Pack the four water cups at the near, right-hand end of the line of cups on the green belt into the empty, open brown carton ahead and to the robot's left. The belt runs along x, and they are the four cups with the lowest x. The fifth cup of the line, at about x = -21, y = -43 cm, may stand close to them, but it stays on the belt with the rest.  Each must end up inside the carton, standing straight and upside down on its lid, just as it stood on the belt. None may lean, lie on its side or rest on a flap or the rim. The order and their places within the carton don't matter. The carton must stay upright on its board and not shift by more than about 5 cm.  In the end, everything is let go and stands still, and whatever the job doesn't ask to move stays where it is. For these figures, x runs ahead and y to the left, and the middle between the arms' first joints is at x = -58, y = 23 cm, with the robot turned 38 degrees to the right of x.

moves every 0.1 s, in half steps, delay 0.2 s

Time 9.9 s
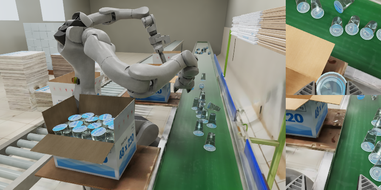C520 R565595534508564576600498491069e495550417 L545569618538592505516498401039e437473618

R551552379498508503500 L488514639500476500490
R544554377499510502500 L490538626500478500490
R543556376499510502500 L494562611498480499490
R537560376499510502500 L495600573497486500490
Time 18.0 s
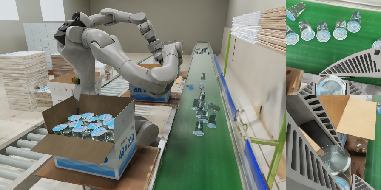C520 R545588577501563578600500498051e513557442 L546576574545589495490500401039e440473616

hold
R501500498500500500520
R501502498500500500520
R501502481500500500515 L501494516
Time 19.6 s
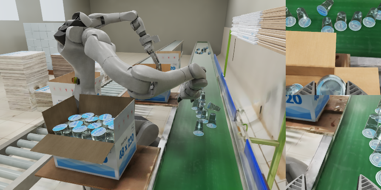C520 R568608531502565576600499498069e497552419 L532571628547587489476500403039e414481633

R569556404498500499500e516520526 L489618556498500499490
R568546416498502499505 L494632525
R567538420500502497505 L497630515
R553522444 L498598506e510558510
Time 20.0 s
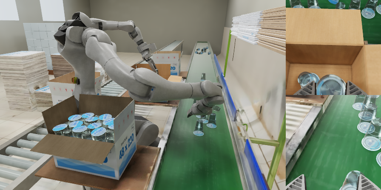C520 R579623510501568573600501498070e498555422 L529589642548587487475499403039e411489636

R541510468 L497570508e505546506
R521502488 L493542507
R510496500e510490500 L493522510
R502496501e505488494 L500504510
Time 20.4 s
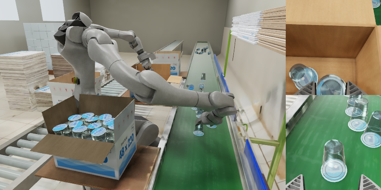C520 R588629499502568573600500497073e502558428 L529607642548587486475498403039e413498638

R507494497 L500502510
R506494502 L500502510
R506494502 L500502507
R504496501 L499502504
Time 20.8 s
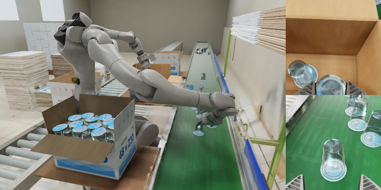C520 R587629499501568573600501498073e503557428 L529607643548587487475499403039e413499638

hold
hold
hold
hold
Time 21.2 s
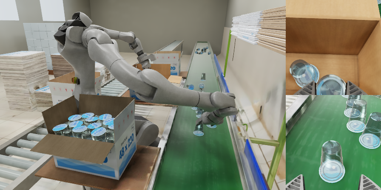C520 R588629499502568573600500498073e503558429 L529607643548587487475499403039e414499638

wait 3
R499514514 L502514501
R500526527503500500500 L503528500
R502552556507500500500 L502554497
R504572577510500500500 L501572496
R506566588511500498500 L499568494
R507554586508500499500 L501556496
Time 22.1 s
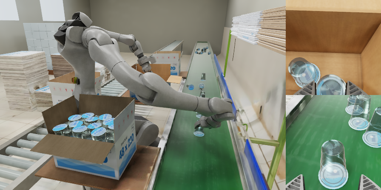C520 R587640507501566575600501498073e504563436 L530616644548587488476500403039e415502638

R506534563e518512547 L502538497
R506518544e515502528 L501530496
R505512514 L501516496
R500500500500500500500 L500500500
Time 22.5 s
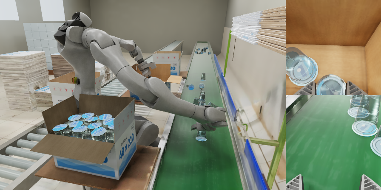C520 R589646520502562578600499498077e506568446 L530624644548587487476499403039e417507638

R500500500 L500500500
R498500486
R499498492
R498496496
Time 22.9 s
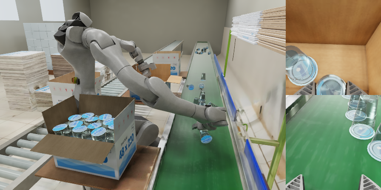C520 R589646520502562578600499497074e506568446 L530625644548587487476499403039e418507637

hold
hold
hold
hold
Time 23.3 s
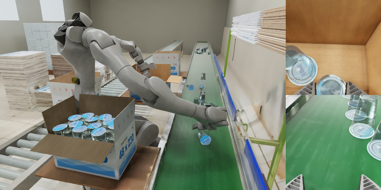C520 R589646519502562578600499498074e506568446 L530625644548587487475499403039e418507637

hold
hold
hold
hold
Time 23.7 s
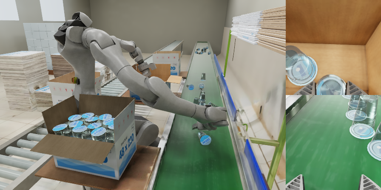C520 R589646519502562578600499498074e506567445 L530625644548587487475499403039e418507637

R500490500 L500504497
R500480500 L501506496
R500462497 L500504497
R501448496
R500436493493502500500 L500500500502500501516
R500430490487502501500e504440434 L500500500502500501516
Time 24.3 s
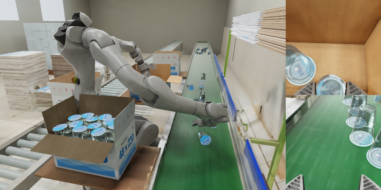C520 R589639520502561579600499498074e506565441 L530626643548587487475499403039e418508637

R496440485477500501500e512430442 L500500500500500500513
R499454477470498498500
R502466480462500498500 L500482500
R505476479458500497500 L498464499
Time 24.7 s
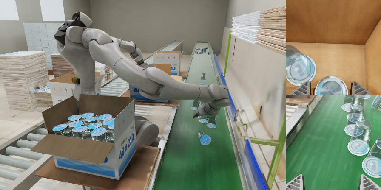C520 R588625518502571571600500498074e508554431 L530626643548587487475500403053e418507637

R508486481455500497500 L497424500
R512488487455500497500 L498392499
R516484494456500496500 L499366502
R516480502459500495500 L499358502
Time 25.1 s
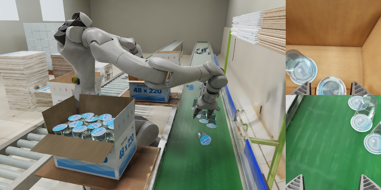C520 R587626512501590543600499499074e514547434 L529614643547587488475500403053e415502638

R514480505459500495500 L501356491e475452497
R514480505458498497500 L504358478e482456494
R516478509460498498500e563428577 L501390444502496504500
R533466502457500494500e566408587 L510402414502494504500
